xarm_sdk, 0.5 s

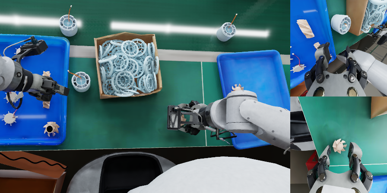R 241 -99 24, 3 37 -93, 100 -8 0, 57. L 318 282 87, -6 -59 -80, -7 -80 60, 46. Camera 152 181 863, 19 -19 -96, -3 -98 19
right.set_servo_cartesian([241.3, -99.1, 23.9, 179.9, -22.0, 85.3])
right.set_gripper_position(400)
left.set_servo_cartesian([318.0, 281.9, 87.1, 143.4, 0.2, -5.0])
left.set_gripper_position(321)

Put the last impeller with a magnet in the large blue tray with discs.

right.set_servo_cartesian([241.4, -98.1, 14.2, 180.4, -22.0, 85.2])
right.set_gripper_position(104)
left.set_servo_cartesian([286.8, 215.1, 102.5, 136.2, 0.3, -4.9])
left.set_gripper_position(327)
